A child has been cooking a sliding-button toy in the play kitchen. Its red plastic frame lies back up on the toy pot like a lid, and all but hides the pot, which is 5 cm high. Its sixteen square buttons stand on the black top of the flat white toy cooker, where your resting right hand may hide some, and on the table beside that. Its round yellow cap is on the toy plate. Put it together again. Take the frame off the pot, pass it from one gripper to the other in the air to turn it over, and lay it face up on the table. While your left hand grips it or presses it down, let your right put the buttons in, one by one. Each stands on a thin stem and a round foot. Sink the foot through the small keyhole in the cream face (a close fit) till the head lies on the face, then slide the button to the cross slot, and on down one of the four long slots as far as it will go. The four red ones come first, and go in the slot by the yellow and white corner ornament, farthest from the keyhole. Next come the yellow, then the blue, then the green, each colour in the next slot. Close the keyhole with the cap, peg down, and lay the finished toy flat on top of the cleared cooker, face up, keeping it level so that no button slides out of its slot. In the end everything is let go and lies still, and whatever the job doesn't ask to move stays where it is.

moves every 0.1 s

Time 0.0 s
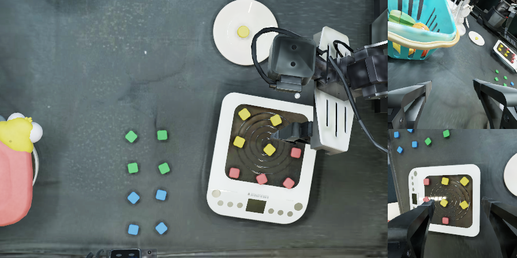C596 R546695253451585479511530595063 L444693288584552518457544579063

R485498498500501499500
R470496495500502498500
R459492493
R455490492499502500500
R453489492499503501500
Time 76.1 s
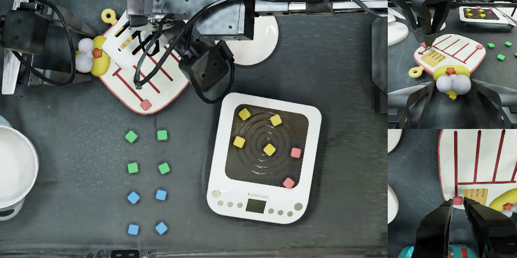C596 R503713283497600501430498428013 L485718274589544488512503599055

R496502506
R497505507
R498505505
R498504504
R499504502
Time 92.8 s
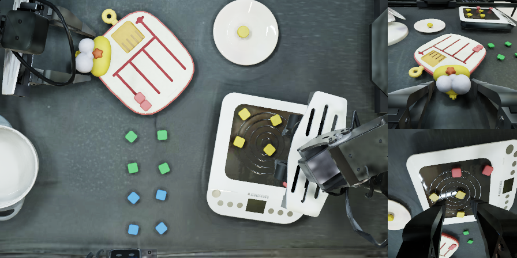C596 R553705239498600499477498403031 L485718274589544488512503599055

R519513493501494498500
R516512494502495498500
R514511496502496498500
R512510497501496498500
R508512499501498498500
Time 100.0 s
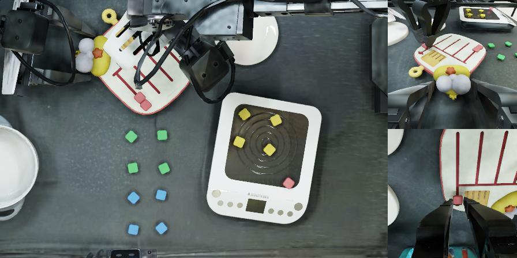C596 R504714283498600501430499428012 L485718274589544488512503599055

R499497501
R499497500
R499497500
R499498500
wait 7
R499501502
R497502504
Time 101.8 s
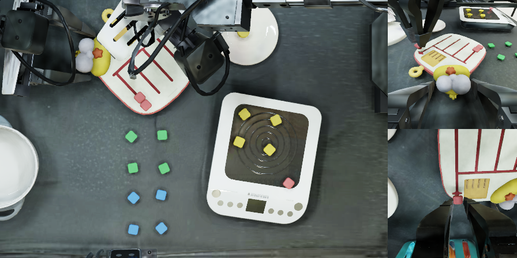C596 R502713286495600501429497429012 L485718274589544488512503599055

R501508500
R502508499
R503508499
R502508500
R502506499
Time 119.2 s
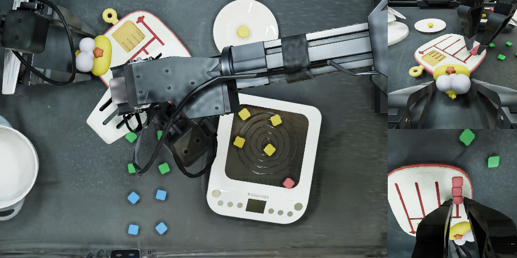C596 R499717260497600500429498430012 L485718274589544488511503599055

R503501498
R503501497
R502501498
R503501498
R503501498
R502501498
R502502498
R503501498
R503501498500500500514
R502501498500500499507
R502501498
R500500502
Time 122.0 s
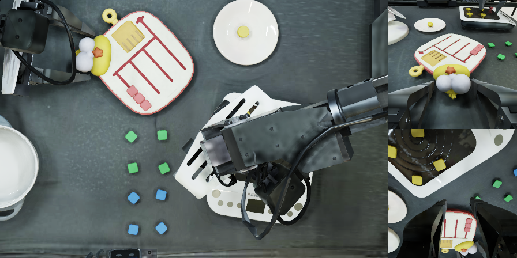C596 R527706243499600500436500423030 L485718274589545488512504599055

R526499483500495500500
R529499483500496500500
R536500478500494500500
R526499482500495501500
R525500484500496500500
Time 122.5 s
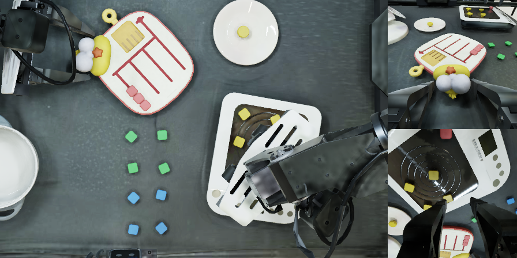C596 R539706236499600500441500419030 L485718274589545488512504599055

R530500483500496500500
R533500480499495500500
R527500483499495500500
R522504487500496500500
R519507489
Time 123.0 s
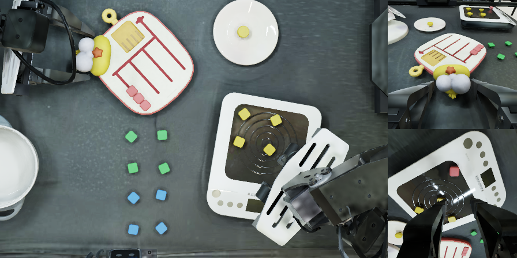C596 R550706230500600500444500417030 L485718274588545488512504599055

R517508489
R515506490500497500500
R512505493
R510505495
R507504496
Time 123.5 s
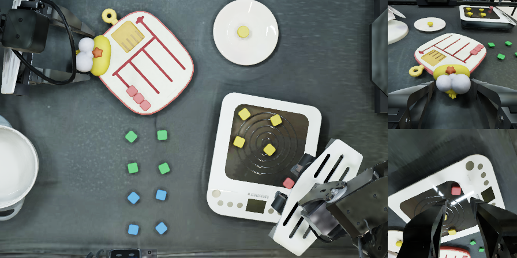C596 R555708227500600500446500416030 L485718274588545488512504599055

R505505498
R503507498
R503509499
R503511499
R503509499
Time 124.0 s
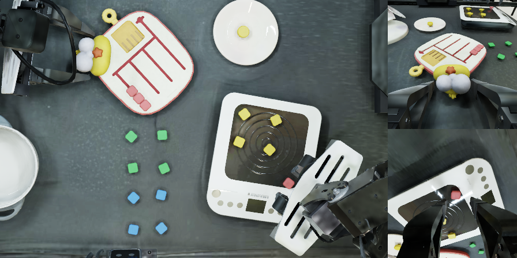C596 R555710226499600499446499416030 L485718274588545488512504599055

R503507500
R503506500
R503505500
R503505500
R503505500
R502504500
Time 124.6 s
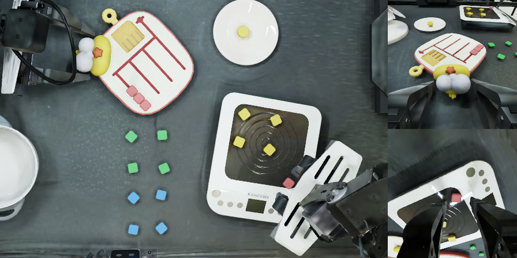C596 R556711226500600500446499416030 L485718274588545488512504599055

R501502500
hold
hold
R501501500500499500470
R500501500500499500470
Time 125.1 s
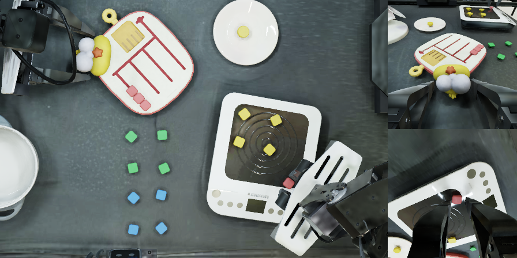C596 R556712226500600500447500415015 L485718274588545488512504599055

R500501500500499500483
R500500501500500500488
R500501500500500500488
R500500500500500500488
R500495500
R500490500
R490482510
R480474520499502501490
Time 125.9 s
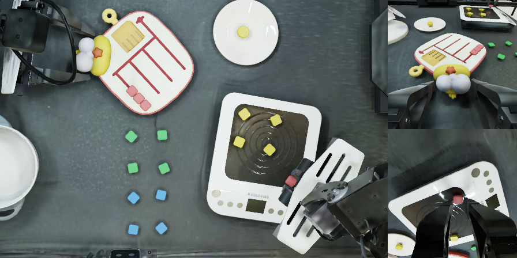C596 R556710228501600501448502415013 L485718274588545488512504599055

R470477527498505502490
R466485530498506503490
R466491530499506503490
R477493519499504502490
R477495519499503501490
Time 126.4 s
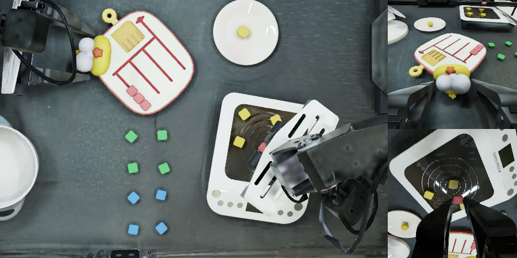C596 R545706240500600500443500418013 L485718274588545488512504599055

R473495523499503501490
R468496530499505502490
R466496533499506502490
R466496532499506502490
R466495531500506502490
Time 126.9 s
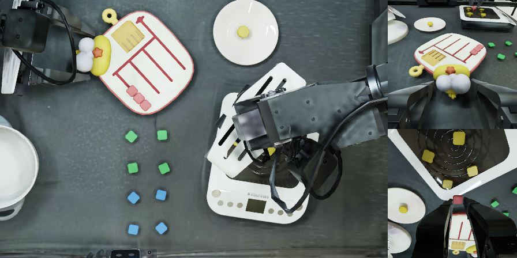C596 R533706252499600500439500421013 L485718274588545488512504599055

R467495532500506502490
R467495533500505502490
R467496534500505502490
R467495533500505502490
R467495534500505502490
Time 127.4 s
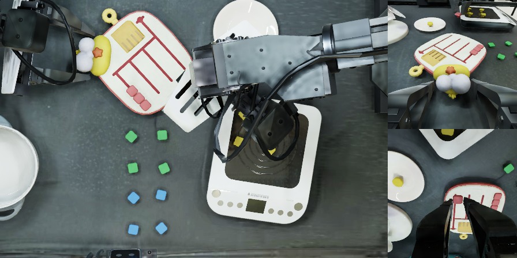C596 R521706266499600500434499425013 L485718274588545488512504599055

R467494534499505502490
R477495523499504502490
R479498522500504502490
R477501521500503502490
R476502523500503502490
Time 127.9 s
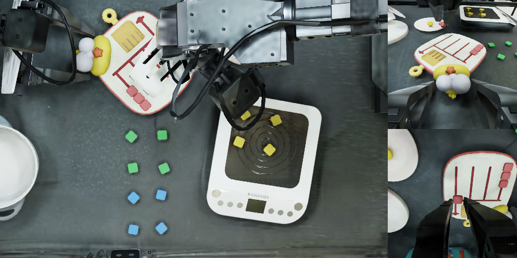C596 R511708275498600500431499428013 L485718274588545488512504599055

R483499519500503502490
R486500514
R487503511
R487503511
R488502511
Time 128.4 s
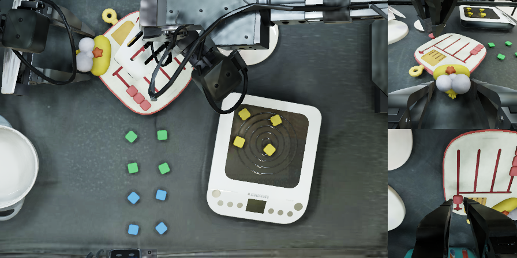C596 R508712280499600500430500429013 L485718274588545488512504599055

R490499508
R490498508
R491497507
R490497508
R490497509
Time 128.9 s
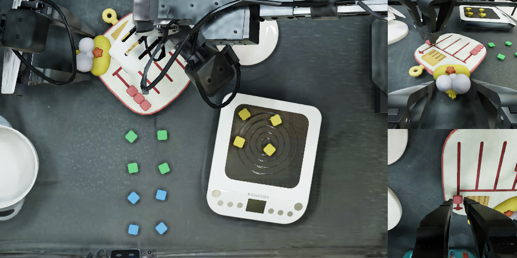C596 R506715282499600500430500429013 L485718274588545488512504599055

R491497508
R492495507
R493494505
R493493504
R493492504
R494493505
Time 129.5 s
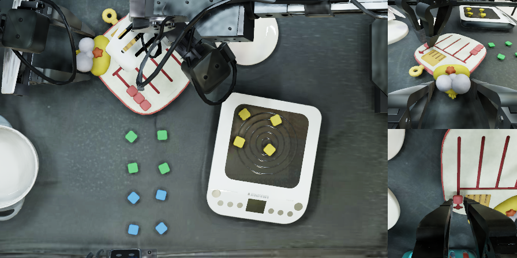C596 R505715282499600500430499429013 L485718274588545488512504599055

R494492505
R495493504
R498495501
R499496501
R499497500
R499497500
R499497500
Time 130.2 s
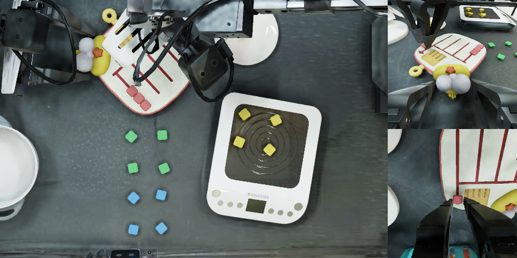C596 R504714283497600500429498429013 L485718274588545488512504599055

R499497500
hold
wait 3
R499501501
R498502503
R496503505
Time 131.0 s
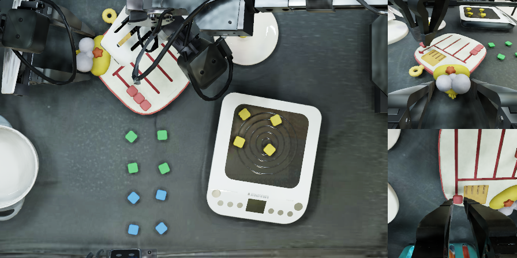C596 R503713284496600500429497429013 L485718274588545488512504599055

R497506506
R498508504
R499509503
R500508501
R501508501
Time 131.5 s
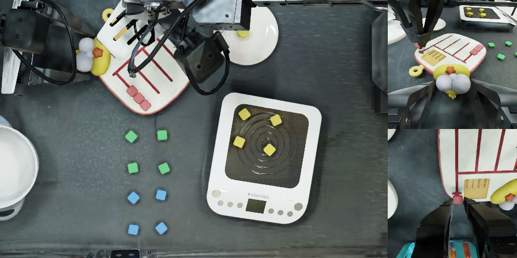C596 R502713286495600500429497429013 L485718274588545488512504599055

R501507500
R501507500
R501506500
R501504500
hold
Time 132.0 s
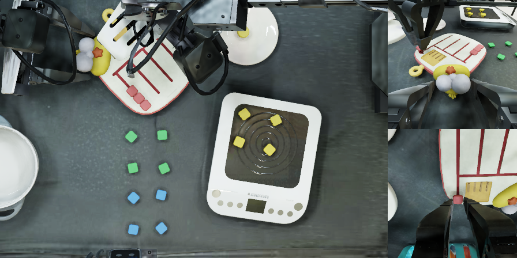C596 R502715286497600500429498429013 L485718274588545488512504599055

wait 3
R500502500
R499503500
R498503501
R499504501
R498505501
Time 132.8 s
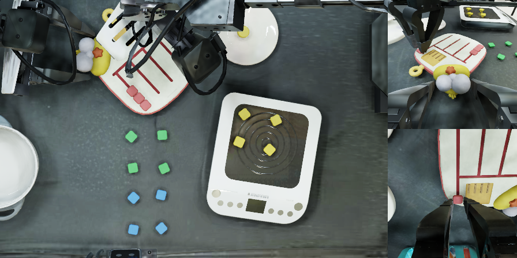C596 R502716286497600500429498429013 L485718274588545488512504599055

R499505501
R500503501
hold
R500503501
R501503500
R501502501
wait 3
R501502500
R501500498
R502499495
R503497493500499500490
R504496491
R504496491
R505496489
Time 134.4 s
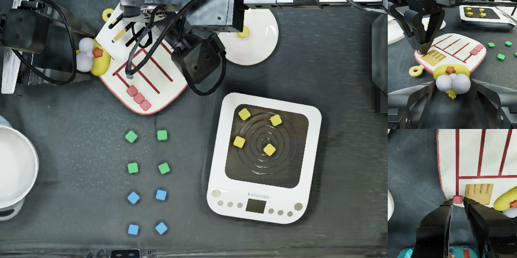C596 R501717286496600500430498429013 L485718274588545488512504599054

R507497488
R509498487499500500490
R509498489
R509498489
R509499490
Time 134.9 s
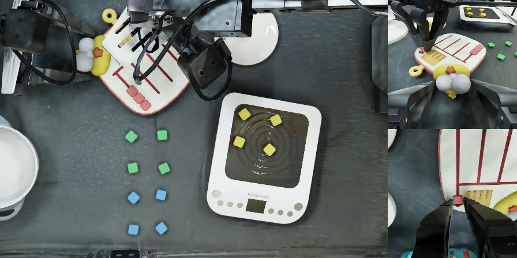C596 R503717284496600500429497429013 L485718274588545488512504599054

R510499489
R510500489
R508500490
R507499492
R506500493
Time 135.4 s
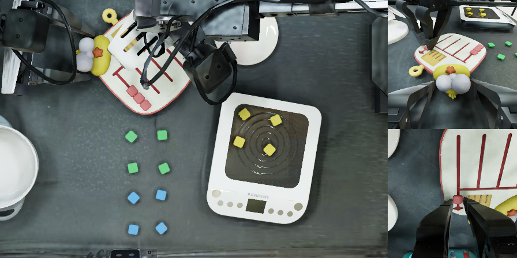C596 R505717283495600500429496429013 L485718274588545488512504599054

R506500493
R506500493
R505499493
R504499495
R503500497
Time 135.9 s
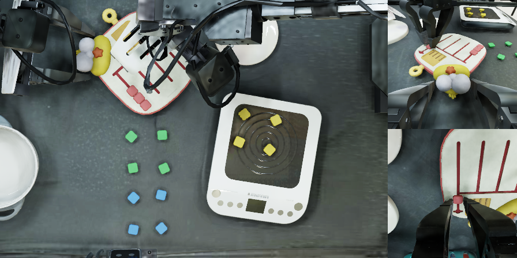C596 R506717282496600500429497429012 L485718274588545488512504599054

R502499497
R502499498
hold
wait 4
R497498500
R495497498500501501490
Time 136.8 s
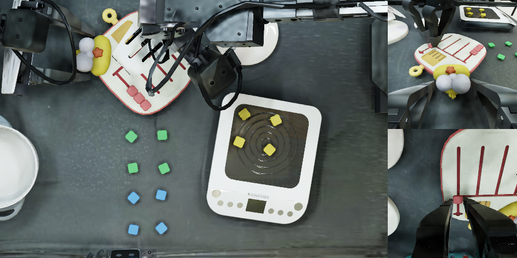C596 R507717281497600500429497429012 L485718274588545488512504599054

R493494497
R493495497
R492495496
R492496496
R492496495
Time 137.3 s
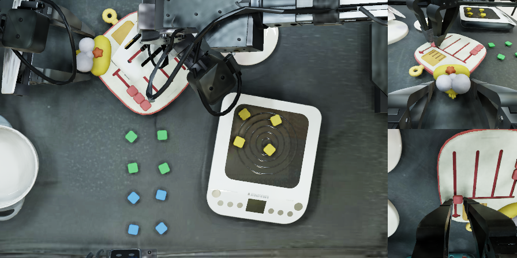C596 R507716279497600500429498430012 L485718274588545488512504599054

R492499495
R491502495500499501490
R491503495
R490503496
R489502497
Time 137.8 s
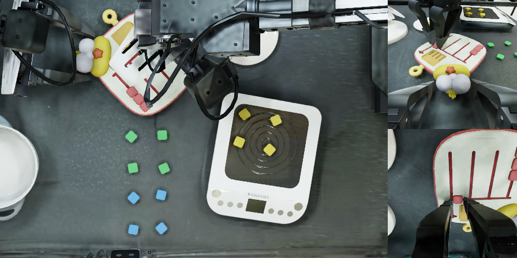C596 R505717278497600500429498429012 L485718274588545488512504599054

R488501497
R487501498
R488502497
R487501496
R488501496
